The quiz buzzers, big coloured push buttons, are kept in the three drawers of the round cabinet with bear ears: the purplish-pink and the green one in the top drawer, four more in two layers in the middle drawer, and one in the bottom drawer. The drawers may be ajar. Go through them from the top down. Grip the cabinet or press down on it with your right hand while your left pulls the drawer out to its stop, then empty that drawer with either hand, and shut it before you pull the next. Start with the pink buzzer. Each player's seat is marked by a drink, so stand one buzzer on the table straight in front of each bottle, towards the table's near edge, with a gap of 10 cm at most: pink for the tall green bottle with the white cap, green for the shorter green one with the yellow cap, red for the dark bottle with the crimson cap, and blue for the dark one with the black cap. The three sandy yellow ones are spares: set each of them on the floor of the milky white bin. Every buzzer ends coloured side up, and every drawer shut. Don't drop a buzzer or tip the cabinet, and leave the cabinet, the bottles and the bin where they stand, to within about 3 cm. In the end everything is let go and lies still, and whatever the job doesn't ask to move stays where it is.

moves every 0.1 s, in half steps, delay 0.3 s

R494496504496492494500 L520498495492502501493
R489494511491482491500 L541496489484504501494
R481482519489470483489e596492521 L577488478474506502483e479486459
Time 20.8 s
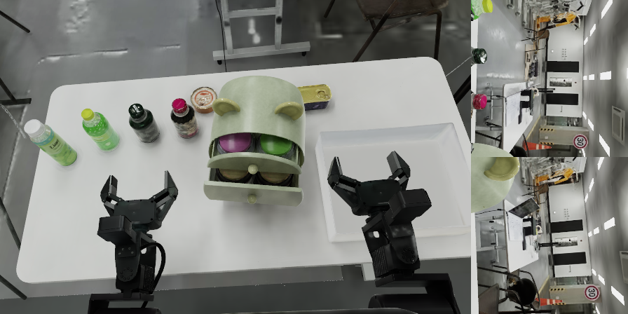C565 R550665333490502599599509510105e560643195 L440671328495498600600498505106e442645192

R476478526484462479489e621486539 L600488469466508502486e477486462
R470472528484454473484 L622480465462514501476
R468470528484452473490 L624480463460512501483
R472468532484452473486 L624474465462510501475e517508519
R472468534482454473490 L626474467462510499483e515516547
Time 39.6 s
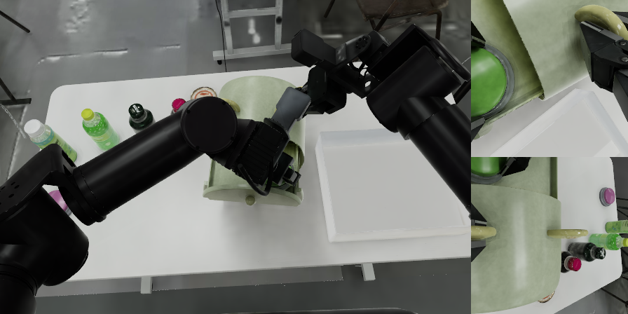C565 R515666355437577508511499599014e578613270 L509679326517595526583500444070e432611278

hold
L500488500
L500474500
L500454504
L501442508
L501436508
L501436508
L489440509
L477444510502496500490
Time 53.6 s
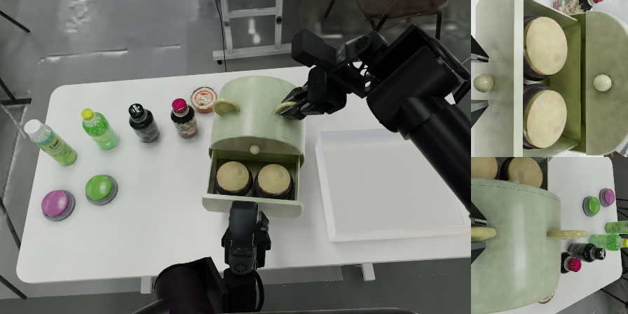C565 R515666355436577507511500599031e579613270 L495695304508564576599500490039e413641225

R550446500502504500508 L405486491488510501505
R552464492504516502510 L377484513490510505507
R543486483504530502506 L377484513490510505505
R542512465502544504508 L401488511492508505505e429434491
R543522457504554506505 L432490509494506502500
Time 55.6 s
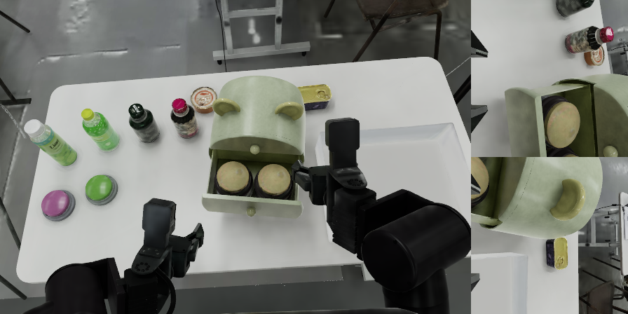C565 R530673326499572569600500501078e554646218 L462687300515573566598500478049e384620221

R430506527474480498500e502476610
R476506528480482497500
R495512518480482497500
R505512514484486497500e522478559
R507510514486488497500e534476554
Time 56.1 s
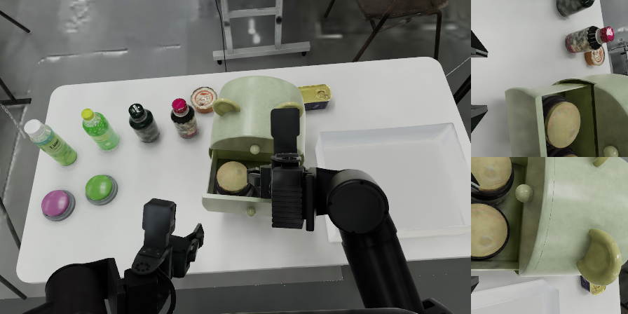C565 R509679324500588547600500501081e553642236 L462688300515573566598500478049e384620221

R515506511494494494500
R513500509
R506500504
R506500504
R508500503
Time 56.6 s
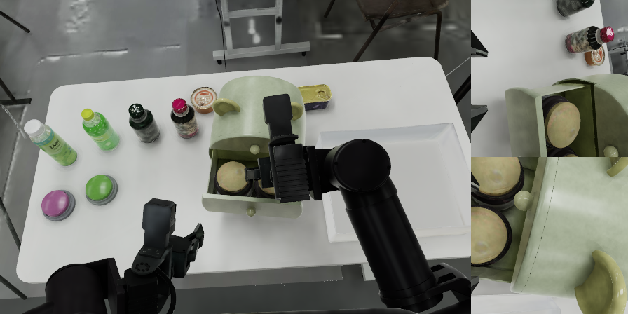C565 R508681326496593537599501510081e556638246 L462688300515573566598500478049e384620221

R508500503
R508500503
R508500503
R508500503
R506500504
R502500502
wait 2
R500516504
R498532506
R498538502
R498534500e535490513
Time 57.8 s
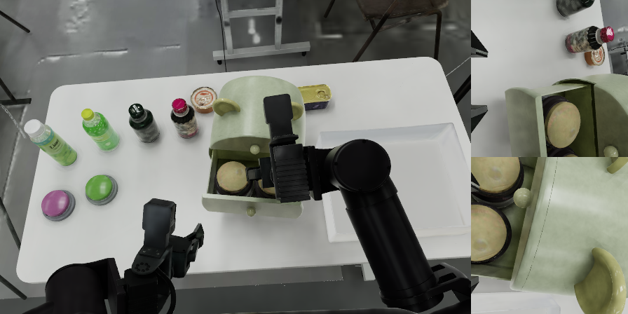C565 R509682327497592538600500510081e557638246 L462688300515573566598500478049e384620221

R500528500e541488517
R508524499
R502520500
R500522500
R502514500498500500475e517492509
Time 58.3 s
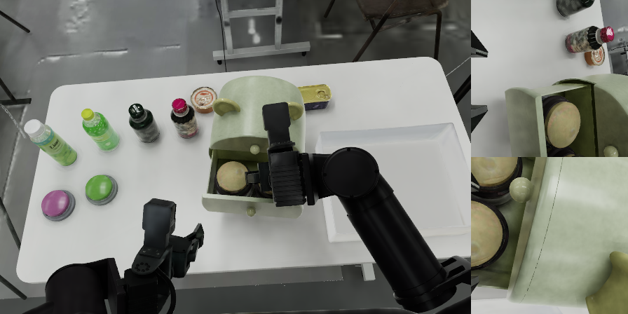C565 R509689327497593538600500510081e562637248 L462688300515573566598500478049e384620221

R502506498498500500475e515492509
R504500502500500498483
R500500500500500498485
R500502500500500500485
R498502500500500500485
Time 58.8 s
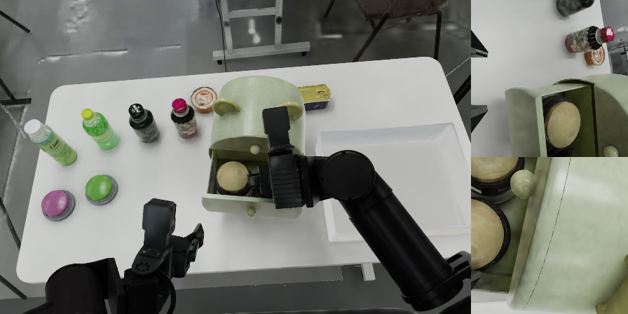C565 R509692327497593537600500510073e564636249 L462688300515573566598500478049e384620221

hold
hold
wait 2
R500500500500500500514
R500500500500500500509
R500500500500500500507
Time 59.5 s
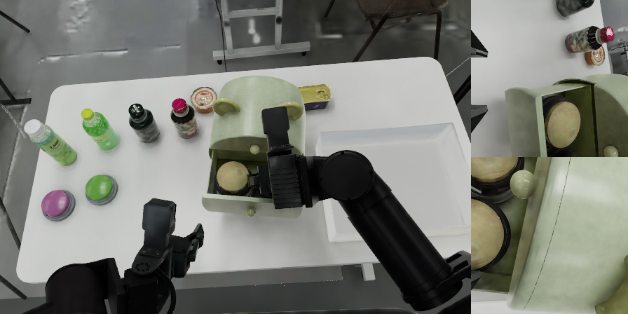C565 R509692327497593537600499510073e564636249 L462688300515573566598500478049e384620221

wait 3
R500498500
R500494500
R500494500500500500475
R498496500500500502475e510496505
R498496500500500502483e510496505
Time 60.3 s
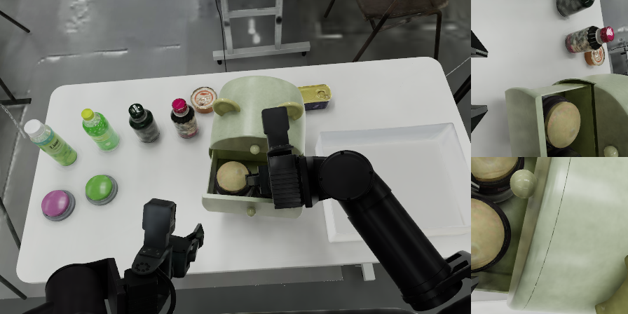C565 R509692327497593537600499510081e564636249 L462688300515573566598500478049e384620221

R502498500500498500486
R500498500500498500486
R500498500500500500486
hold
hold
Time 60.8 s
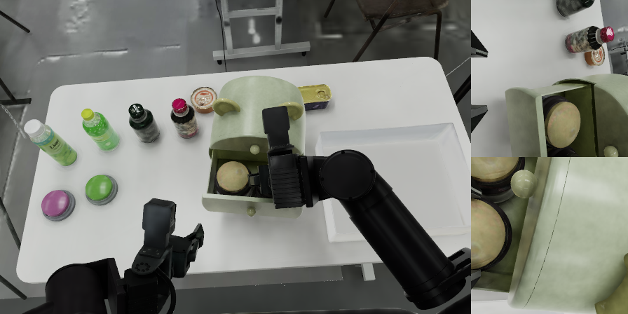C565 R509692327497593537600499510071e565636249 L462688300515573566598500478049e384620221

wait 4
R498484502
R498472502
R498452506
R501440508e518482523
R498428506e526478526
R506426504
R526442496
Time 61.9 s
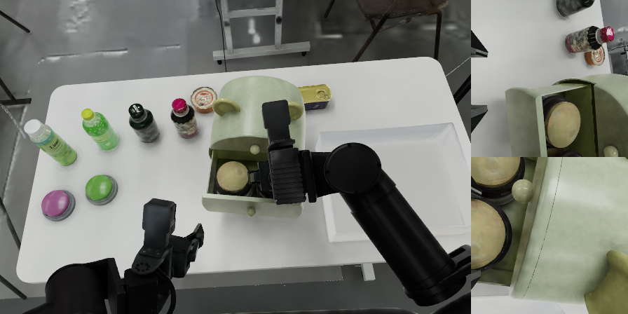C565 R508683327496593536600501509071e567634251 L462688300515573566598500478049e384620221

R549462490502504500490
R595490481502510498490e599478477
R625506477502510498490
R636536492500510498490
R631558512500512498490
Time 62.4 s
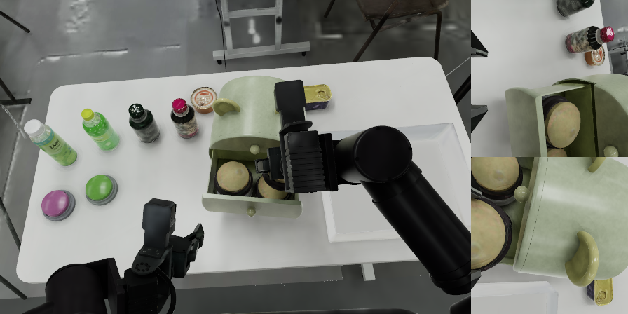C565 R518671325497593537600500506071e577630251 L462688300515573566598500478049e384620221

R623576533498512496490e555472484
R612586546498510498490e536472503
R606586556500508496490
R603586559500508498490
R598586557498508498490
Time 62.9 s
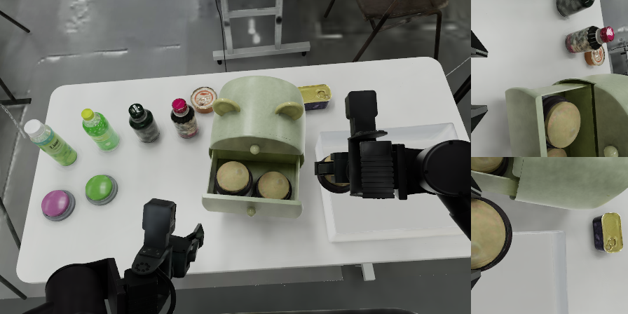C565 R548686330500593538600501498071e594625246 L462688300515573566598500478049e384620221

R601584559498508496490
R576580547500506498490
R555578534
R525568514
R508556503
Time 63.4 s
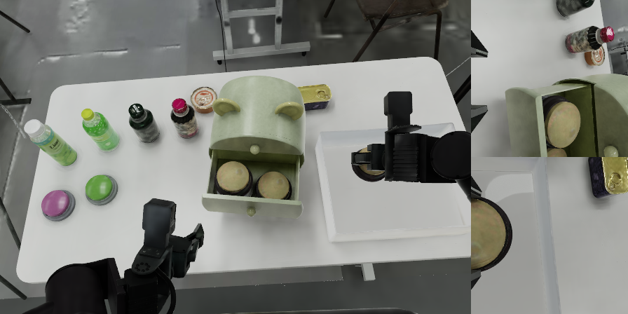C565 R572708344503592538600500492071e593622252 L462688300515573566598500478049e384620221

R500542502
R500532500
R502516502500502500514
R500504500500500500511
R502500500500500500508
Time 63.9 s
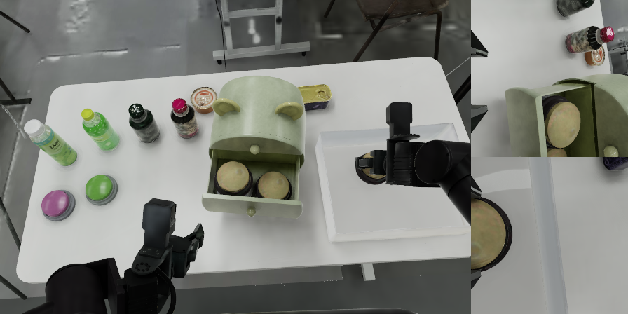C565 R575721346503593538600500492071e586622257 L462688300515573566598500478049e384620221

hold
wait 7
R500478500
R500456500
R492430499
R483416491502498500500
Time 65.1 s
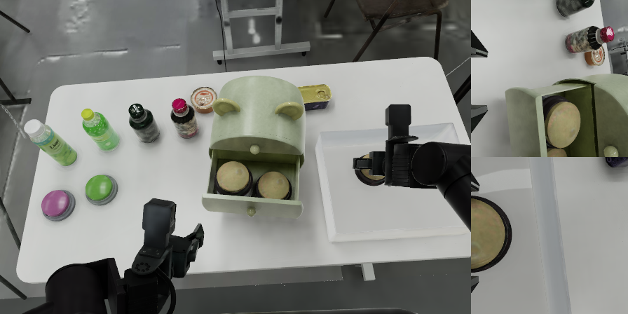C565 R575721345504593537600499491081e587622256 L462688300515573566598500478049e384620221

R448414470504492500500
R416418448506488502500
R395426434508484501500
R397428431508484501500
R393428432506486502500
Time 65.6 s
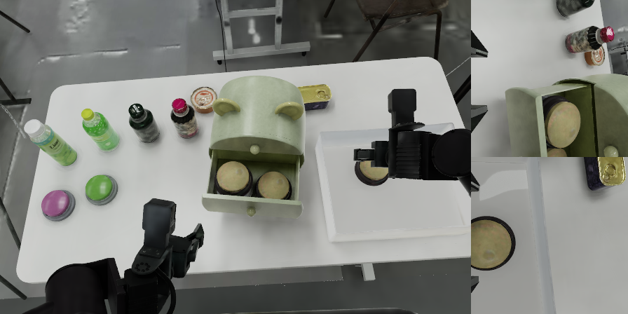C565 R565700340503592539600499495081e595622250 L462688300515573566598500478049e384620221

R395428434506486502500e484530467
R378436449504484504500e459536489
R367448460502486504500
R356464484500488502500
R350478503498486502500
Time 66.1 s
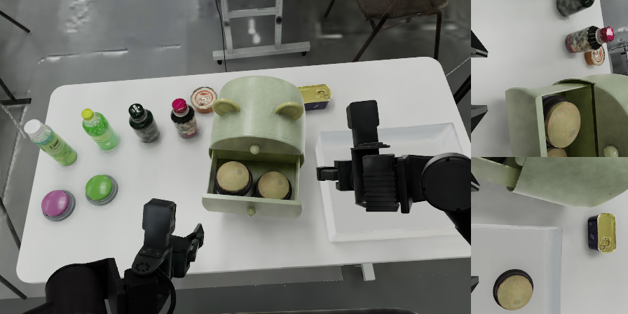C565 R539682325498590544600498507081e592627243 L462688300515573566598500478049e384620221

R349488517494488500500
R351492523494488500500
R365494524494490500500e409474573
R381498523494490500500e423464568
R427508521496490498500
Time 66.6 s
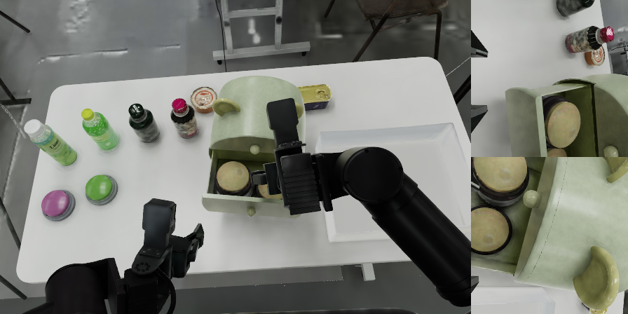C565 R503678325494591541599499517081e572631253 L462688300515573566598500478049e384620221

R463516515496492498500
R491514509
R496502502e505488512
Re509490509
hold
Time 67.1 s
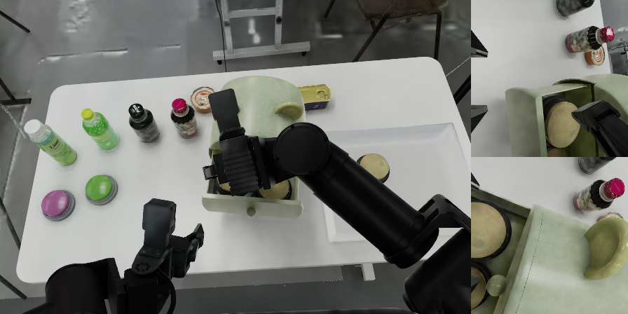C565 R487680329492593536597500523081e559626264 L462688300515573566598500478049e384620221

hold
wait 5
R496516500
R494532500
R498538498
R498536496e502494506
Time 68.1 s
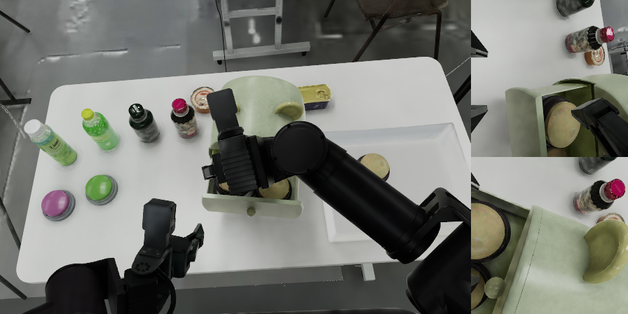C565 R486681329491593536597500524081e559625265 L462688300515573566598500478049e384620221

R498530498e507490510
R506524502
R504520502
R504522502
R502514500500500498475
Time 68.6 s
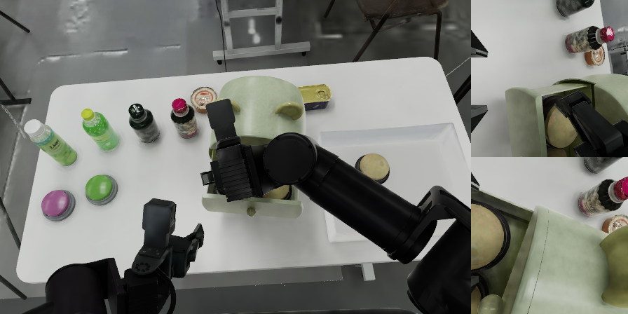C565 R485688329491593536597500524081e559624266 L462688300515573566598500478049e384620221

R502508498500500498475
R500504498500500500483
R502502500500500500487
R502502500500500500487
R502502500500500500487
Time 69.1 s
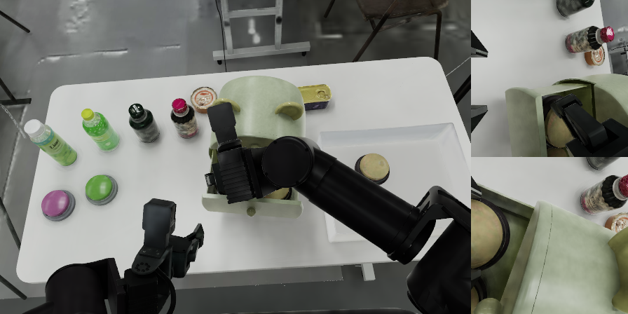C565 R485691329491593536597500524071e559624266 L462688300515573566598500478049e384620221

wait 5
R502490500
R502476500
R498456502
R496444506
R497430508
R498426504e518470525
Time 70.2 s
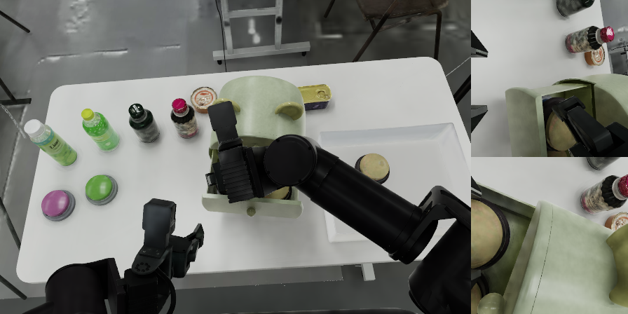C565 R486687328492593535597499524071e560623266 L462688300515573566598500478049e384620221

R511428491e538472519
R529434480
R560456468502502498490
R585474462502506500490
R616496471500514500490e614486464
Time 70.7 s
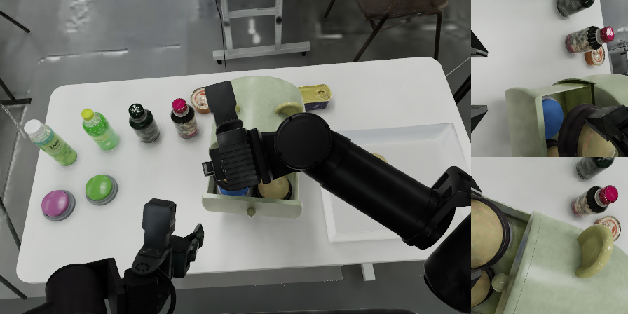C565 R489671326492593536597499524071e568619268 L462688300515573566598500478049e384620221

R629506479500516500490e619472459
R641510488502516498490
R637514484500518500490
R634528490498518500490
R630540494498516498490
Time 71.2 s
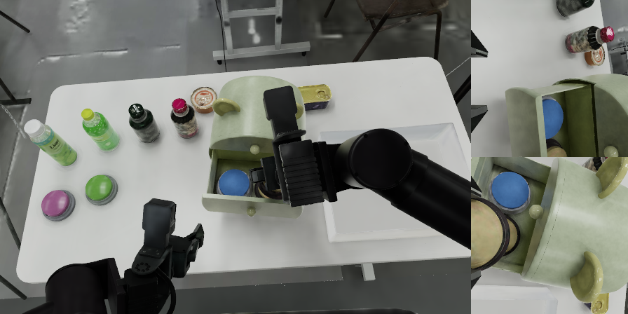C565 R516668320495592538599500514071e590616259 L462688300515573566598500478049e384620221

R626558501500516498490
R619570505500514498490
R617578505498514498490
R615580510498516498490
R617582509498516498490
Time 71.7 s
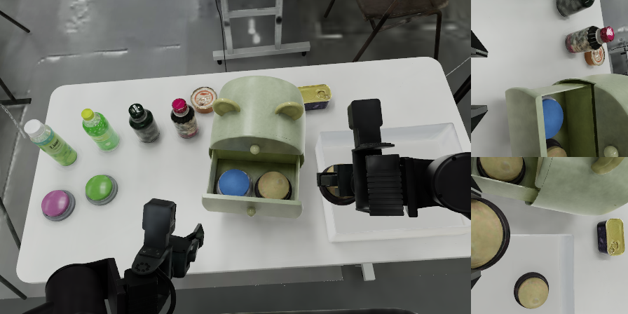C565 R548680319500592538600500500071e608611245 L462688300515573566598500478049e384620221

R615582508498514498490
R615582508498514498490
R611580508498514498490
R583578506498512498490
R552578502500508500490
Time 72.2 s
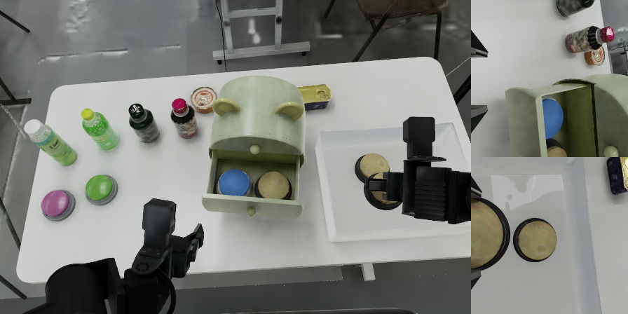C565 R576700323504593538599500489071e612610239 L462688300515573566598500478049e384620221

R518568499
R506556496
R496540500
R498530500
R498516500500500500514
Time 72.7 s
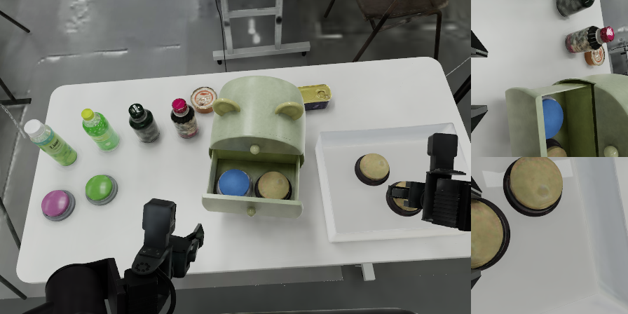C565 R589717324507593537599500483071e609613239 L462688300515573566598500478049e384620221

R498506502500500500512
R498500502500500500509
hold
hold
hold
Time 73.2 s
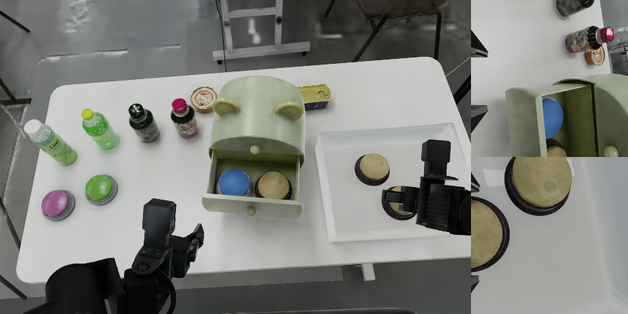C565 R588721323507593537599500483081e607616240 L462688300515573566598500478049e384621221

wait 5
R500482500 L513492513490498503512
R500464500 L524486528478498504512
R502430502 L549464571468496506525
R500408502 L565454597459496509520
R492394499 L589442622462498507515
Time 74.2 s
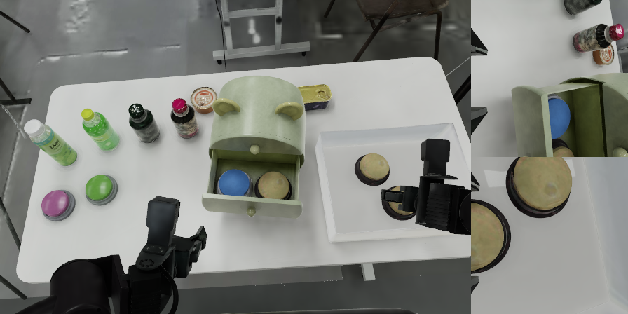C565 R588719323506593536599500483081e608615240 L464688299514578561598500478056e388622225

R483390491 L589450624466496506505
R483416491 L577474599474498506500
R490444495 L558494576480498505500
R494476496 L529520542488500505500e544462559
R500490500e500504494 L512532521494500502500e516472533
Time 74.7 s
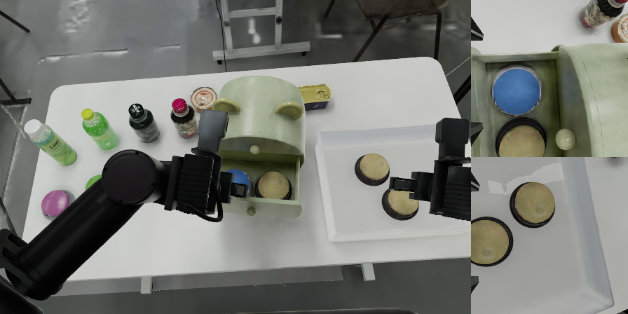C565 R585694322507593537599500483081e616605236 L484680323506596527598499481080e414627257

L497524508
L496508504
hold
hold
hold
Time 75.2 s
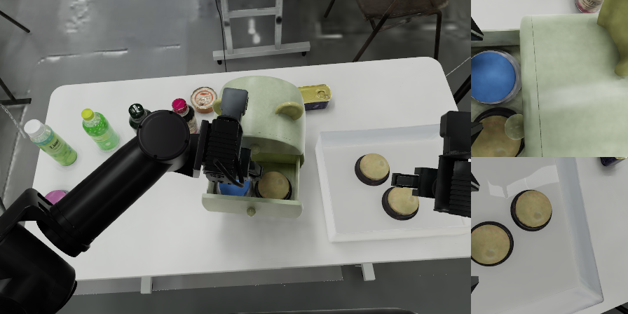C565 R584691321506593537599500483081e618603235 L488685328504598520598500482080e424622268

L500520502
L500540502
L498552498
L494556496
L492550497
L492540497
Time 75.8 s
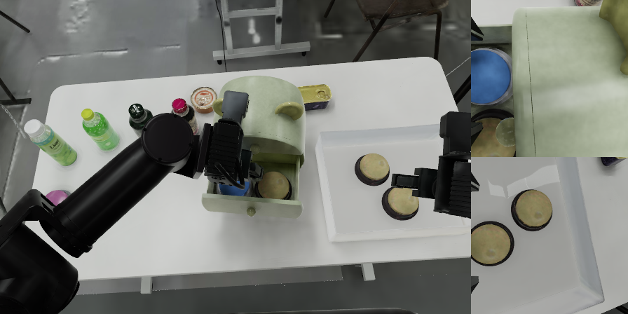C565 R584691321507593537599500483081e618603235 L488691329504598521598500482080e425622268

L498532498
L500528498
L500516496500500500476
L500506496500500500476
L500500498500500500483
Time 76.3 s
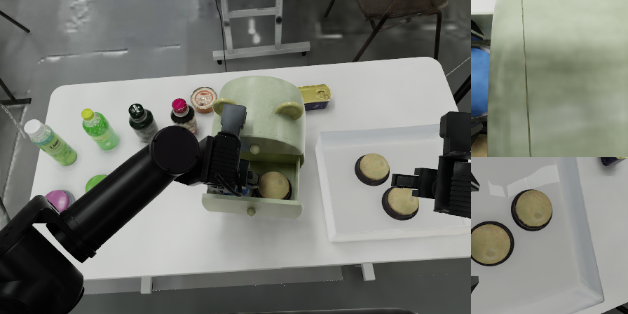C565 R584691321507593537599500483081e618603235 L487701329504598521598500482080e426624267

L500500498500500500486
L500502498500500500486
L498502498500500500486
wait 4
L498488498
L500472500
L502452504
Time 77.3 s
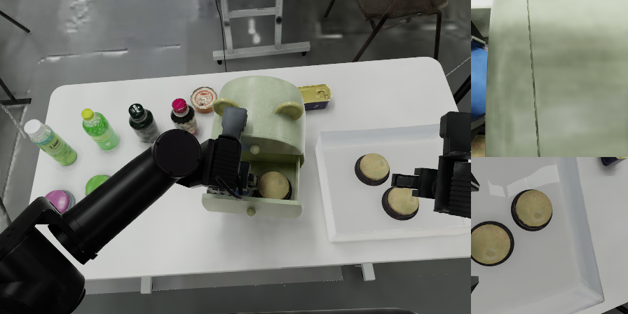C565 R584691321507593537599500483081e618603235 L487701329504598521598500482070e426624267

L503438508
L501430510
L503430510
R478496500 L503428508
R456490499498498500500 L502424506
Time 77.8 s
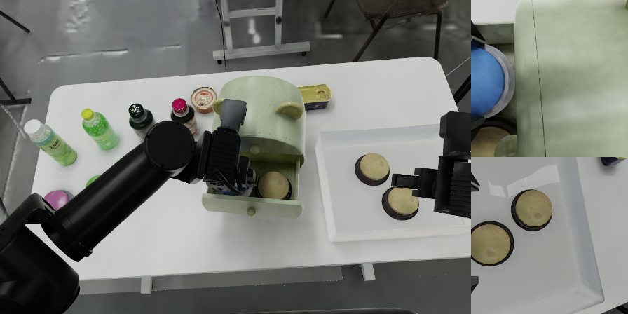C565 R584691321507593537599500483081e617604235 L486691328503598520598501482070e424622267

R412478498496494502500 L492426505e471466518
R388470500496492502500 L484430503e461460517
R368466500496490504500 L438456505502494502490
R368464500496492502500 L410482501502488500490
R366466502496492502500 L376512505500484502490
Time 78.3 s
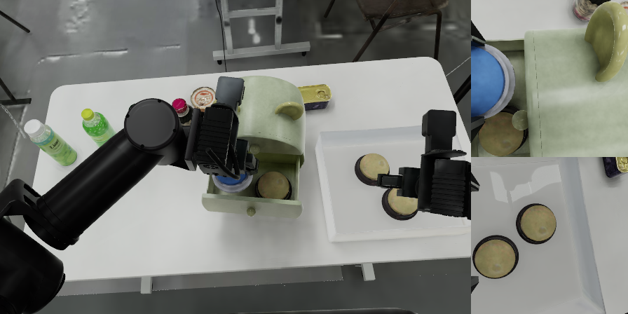C565 R570688320506594534599498486081e613608239 L485674328504598520598500482070e417618268

R364468504496492504500 L370528508500484500490e413468464
R362472508494492504500 L373556519500484500490e434472471
R363478514492492503500 L380574531500486502490
R367486522492494503500 L396592532498488502490
R368492528490496503500 L400598533498488502490
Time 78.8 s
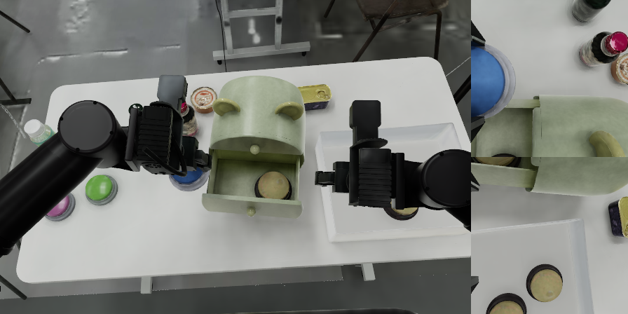C565 R537680320504595530600499492081e598617250 L457678330502598521600499494070e402613264

R396506526490498501500 L404600535498488502490
R421516522494498500500e438482551 L408600537500488502490
R463532515494498500500e470478534 L430592529500490500490
R489536513 L447584522498492500490
R503524508 L477570512
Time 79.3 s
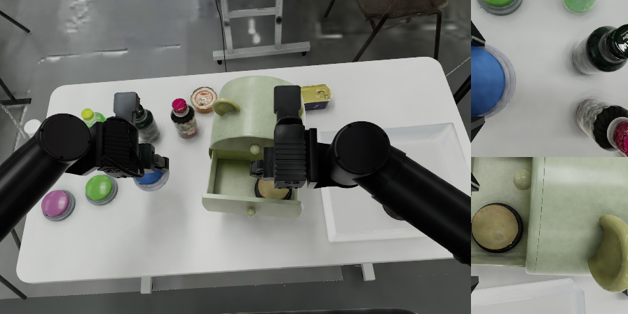C565 R508681324501598522600500495081e578621263 L431703340499598521600500504070e402613263

R500508502 L494556506
Re507484512 L504540502
Re509480513 L502528502
R506496504 L502514504502500500514
R502498502 L502502504500500500511
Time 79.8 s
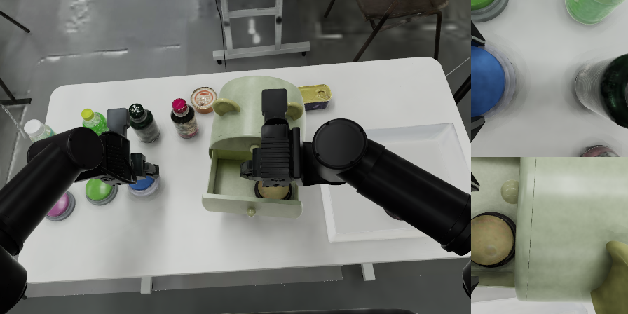C565 R506686326501598520600500496081e574619267 L424721342499598520600500507070e411616268

L502498502500500500509
hold
L504498504
hold
hold
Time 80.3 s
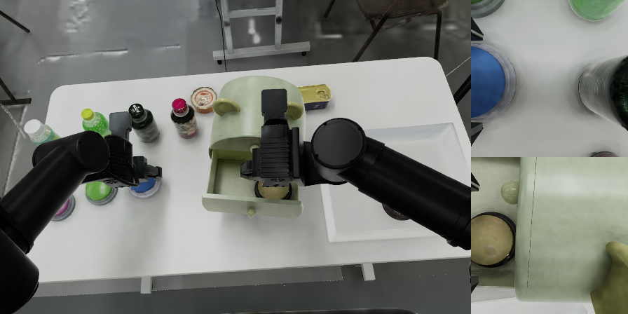C565 R507685326501598521600499496081e575617268 L424723342498598520600500507080e414616269

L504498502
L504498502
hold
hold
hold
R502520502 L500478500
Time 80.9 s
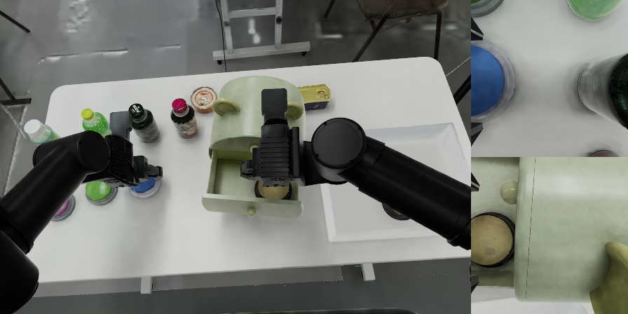C565 R507685326501598521600500496081e575617268 L425722342498598521600500508080e412616268

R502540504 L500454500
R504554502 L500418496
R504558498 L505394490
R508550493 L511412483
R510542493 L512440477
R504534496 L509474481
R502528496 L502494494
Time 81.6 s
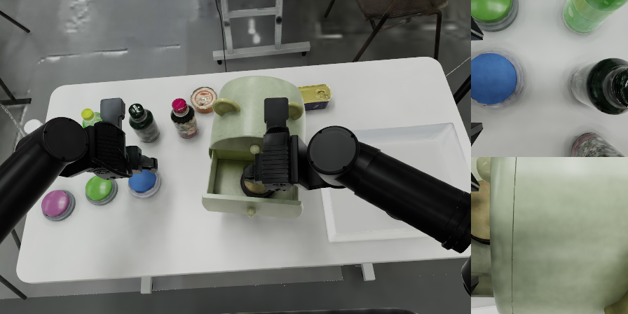C565 R508697327501598521600500496081e573618268 L426703340498598521600500508080e402613264

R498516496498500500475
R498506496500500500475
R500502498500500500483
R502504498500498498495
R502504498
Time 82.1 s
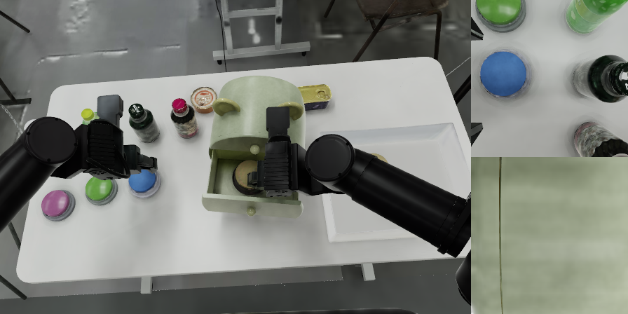C565 R509702327501598521600500496061e572619267 L427700338499598521600500508080e398612261

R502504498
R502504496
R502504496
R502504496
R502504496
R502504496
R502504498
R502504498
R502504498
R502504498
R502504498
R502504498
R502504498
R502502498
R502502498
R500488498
